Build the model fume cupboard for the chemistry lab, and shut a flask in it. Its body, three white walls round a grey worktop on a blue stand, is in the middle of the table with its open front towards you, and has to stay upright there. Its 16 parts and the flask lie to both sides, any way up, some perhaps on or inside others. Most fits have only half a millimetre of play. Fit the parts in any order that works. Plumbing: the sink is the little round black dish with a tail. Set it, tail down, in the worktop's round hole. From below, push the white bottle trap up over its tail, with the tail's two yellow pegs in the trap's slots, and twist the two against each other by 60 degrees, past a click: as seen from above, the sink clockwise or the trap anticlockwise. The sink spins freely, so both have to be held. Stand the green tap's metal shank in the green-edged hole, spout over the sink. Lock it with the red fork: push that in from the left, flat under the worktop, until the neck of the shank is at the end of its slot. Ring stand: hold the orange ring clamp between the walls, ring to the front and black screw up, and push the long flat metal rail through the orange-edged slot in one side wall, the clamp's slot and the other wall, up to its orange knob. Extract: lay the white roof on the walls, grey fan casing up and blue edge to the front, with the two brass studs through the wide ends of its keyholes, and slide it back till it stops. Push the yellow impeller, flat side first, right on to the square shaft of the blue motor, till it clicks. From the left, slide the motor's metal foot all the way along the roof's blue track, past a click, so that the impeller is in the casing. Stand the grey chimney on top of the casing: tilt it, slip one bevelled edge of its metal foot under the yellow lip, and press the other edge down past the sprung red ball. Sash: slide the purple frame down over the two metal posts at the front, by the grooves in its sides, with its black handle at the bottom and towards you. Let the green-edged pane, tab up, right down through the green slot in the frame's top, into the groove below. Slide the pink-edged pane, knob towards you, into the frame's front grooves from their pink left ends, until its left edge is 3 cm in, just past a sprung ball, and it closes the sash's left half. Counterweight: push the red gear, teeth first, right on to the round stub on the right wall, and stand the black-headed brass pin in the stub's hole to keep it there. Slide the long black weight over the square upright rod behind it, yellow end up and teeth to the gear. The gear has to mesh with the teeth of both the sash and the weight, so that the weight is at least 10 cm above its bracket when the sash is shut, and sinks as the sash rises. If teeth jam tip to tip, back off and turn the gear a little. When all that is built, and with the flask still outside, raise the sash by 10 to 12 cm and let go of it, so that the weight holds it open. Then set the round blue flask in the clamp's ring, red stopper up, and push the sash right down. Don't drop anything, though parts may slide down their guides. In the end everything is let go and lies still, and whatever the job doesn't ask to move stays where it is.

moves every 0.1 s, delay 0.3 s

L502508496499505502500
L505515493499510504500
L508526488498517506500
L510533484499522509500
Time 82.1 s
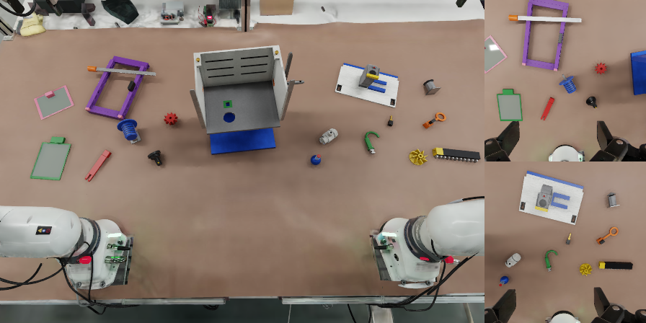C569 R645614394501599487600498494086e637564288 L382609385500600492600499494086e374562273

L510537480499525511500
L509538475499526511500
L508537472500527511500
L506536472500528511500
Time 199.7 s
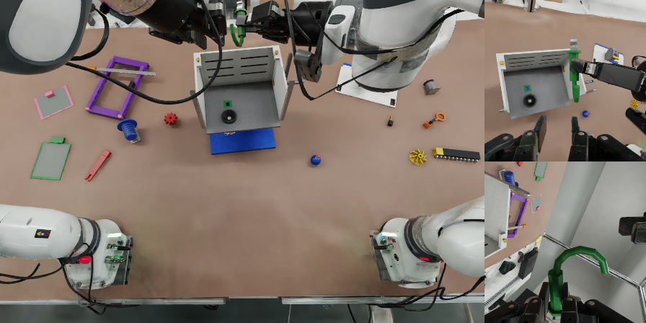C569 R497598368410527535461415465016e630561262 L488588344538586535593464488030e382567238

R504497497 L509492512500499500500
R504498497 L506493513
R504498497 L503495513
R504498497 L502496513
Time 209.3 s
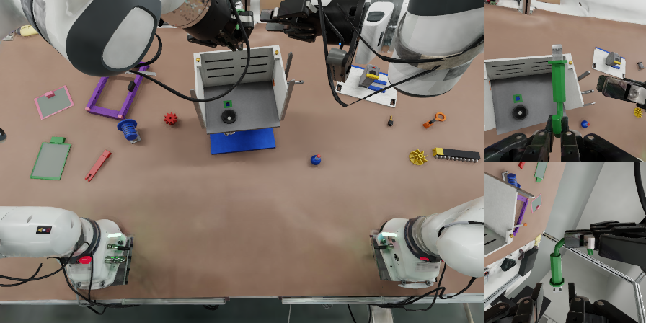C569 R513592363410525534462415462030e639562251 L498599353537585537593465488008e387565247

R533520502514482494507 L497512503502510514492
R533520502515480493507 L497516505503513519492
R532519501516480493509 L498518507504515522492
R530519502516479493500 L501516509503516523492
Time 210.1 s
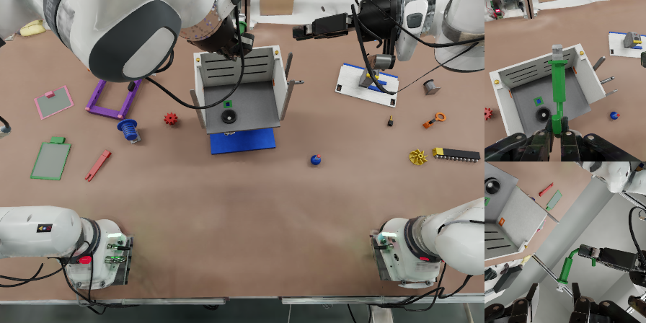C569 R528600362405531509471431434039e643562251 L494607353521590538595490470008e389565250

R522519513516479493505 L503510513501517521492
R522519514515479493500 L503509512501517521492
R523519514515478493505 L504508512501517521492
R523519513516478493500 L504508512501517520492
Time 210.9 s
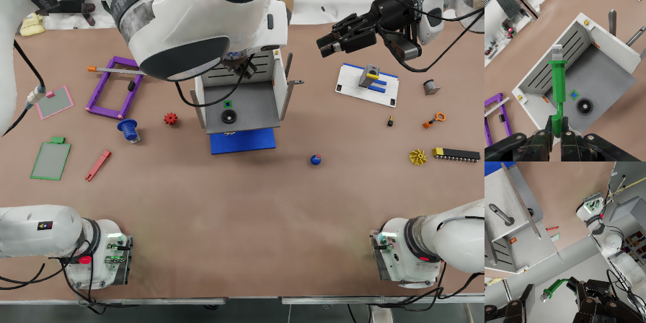C569 R544612363413546481498458409049e640561263 L491617356491590543574535442008e391564269

R525519513515477494506 L508511509500517520492
R525519513515477494500 L509512509500517520492
R526519513515477493505 L509512510501516520492
R526519513515477493500 L508512512501516520492
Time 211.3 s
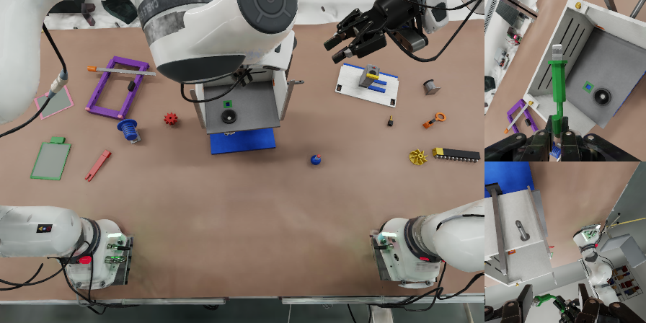C569 R553618364423557470517473405054e637561271 L489622359478585548550552431008e392565281

R526518512516477493505 L508512512502516520492
R526518512516477493500 L508512512502516520492
R527518512515477494506 L507513512503516520492
R527517512515477494500 L507514512503516521492
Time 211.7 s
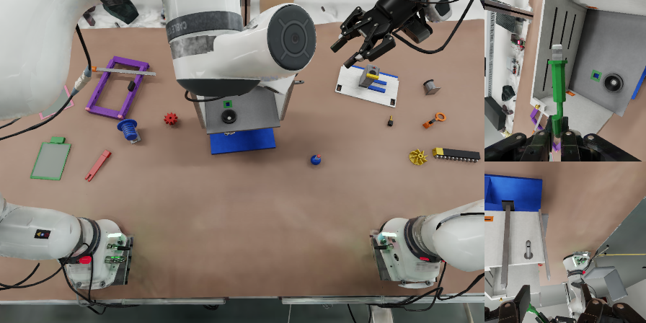C569 R559623365434565464535484408059e635562276 L489626360469579552528560425008e395567287

R527517512515477494505 L506515511504516521492
R527518512515477493500 L506515510505516522492
R526518511515477493505 L506515510506517522492
R525518510515477493500 L506515509506517522492
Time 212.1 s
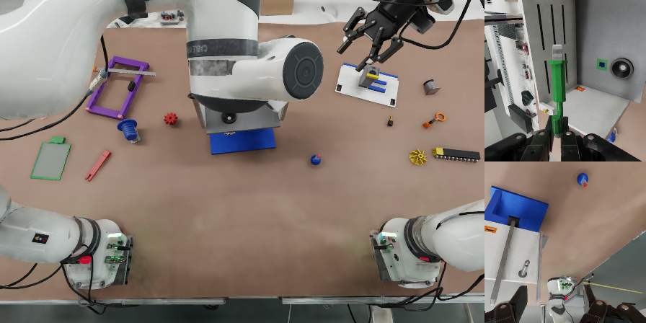C569 R567629367447575462553495416065e634562279 L488629362463572559502564423008e397570291

R524517509515477493505 L506514509506517522492
R523518510516477493500 L506514509507516522492
R522518511517477494505 L507513509507516522492
R522518510517477494500 L508513508507516522492
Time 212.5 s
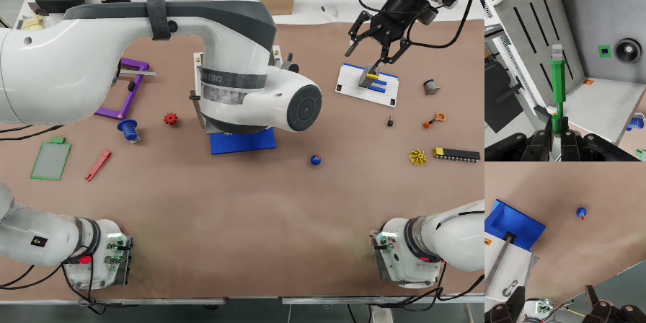C569 R576634369461584463570501429070e633563280 L487634364459561567474563427008e399571293

R523519508517477494505 L509513507507517522492
R524519505517477494500 L509513507507517522492
R524518502517477494505 L509513507508517522492
R524516500517477494500 L510513506508518521492
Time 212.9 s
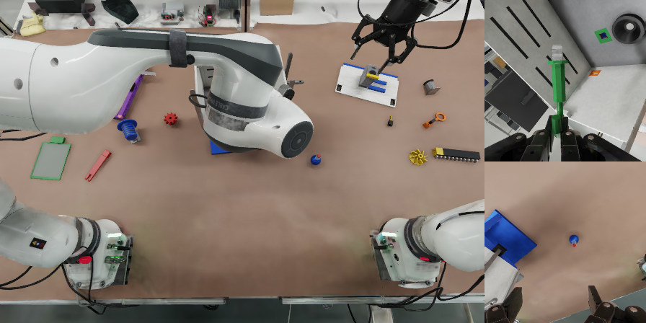C569 R584640372475591468584505446075e633563280 L486638366457549576449557435008e401572294

R525515499518476495505 L512513506508518521492
R525515499518476495500 L513514505509518521492
R525515498517477495505 L514513505509519521492
R524515498517477495500 L515514504509519520492
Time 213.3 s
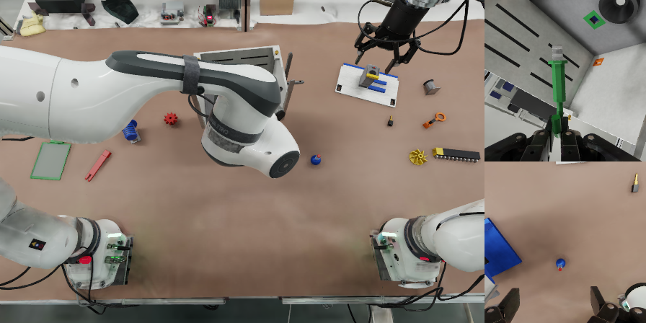C569 R592646375488597478594504467080e634562277 L484642368460535584428545447008e401572294

R520512497514480495500 L516514503509519520492
R515510497512483496500 L516513503509519520492
R509505496509488498500 L516512502509520520492
R504501496506492499500 L517512501509520520492
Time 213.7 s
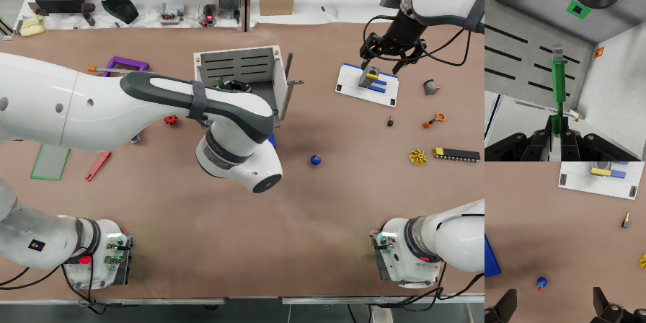C569 R600651377498600492600501490085e637561270 L483647370468520593411527463008e402572294

R501498497505495500500 L517513500509519519492
R500497498504496500500 L516513499508517516492
R499497498504497500500 L518509497506514510492
R500498498503497500500 L519508495505510505492
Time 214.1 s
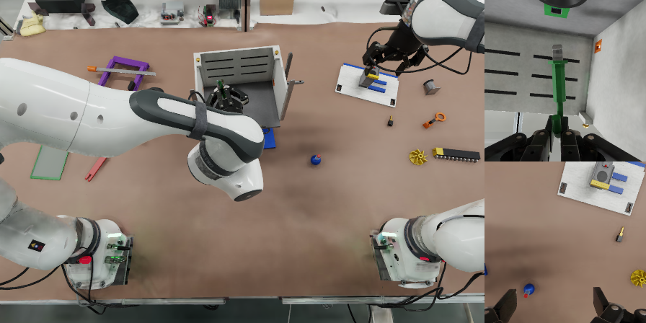C569 R603653376500600497600500497085e638561266 L482652372479508597403508478008e402572295

R500498497503497500500 L521506494504508501492
R500498497 L523506494503507500492
R500499498 L523508494503506499492
L522510494503506498492
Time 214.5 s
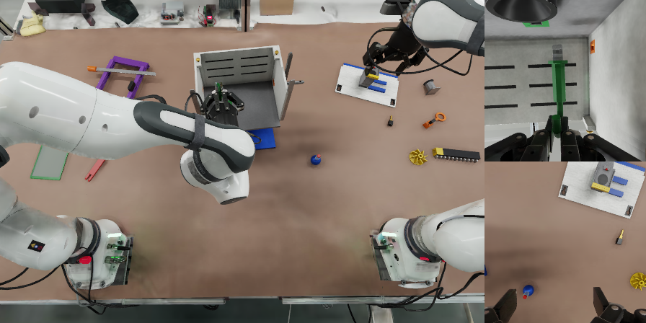C569 R603653376500600498600500499085e639561265 L481655373484503599401498484008e402573295

L522512495503506498492
R500501502 L521510495503505498492
R500501502 L521508495503505497492
R500501502 L521505494503505497492
